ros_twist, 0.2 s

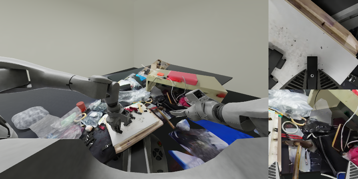R 119 -272 222, 77 0 -64, 30 -88 35, 119. L 70 139 63, 0 0 -100, -92 40 0, 16. Base. Camera -241 24 573, 86 0 -51, 0 -100 0

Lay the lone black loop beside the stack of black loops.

right_twist: {linear: {x: 0.000, y: 0.000, z: 0.000}, angular: {x: 0.00, y: 0.00, z: 0.00}}
right_gripper: {position: 0.119}
left_twist: {linear: {x: 0.003, y: 0.000, z: 0.002}, angular: {x: 0.00, y: 0.00, z: 0.00}}
left_gripper: {position: 0.010}
cmd_vel: {linear: {x: 0.000, y: 0.000}, angular: {z: 0.00}}
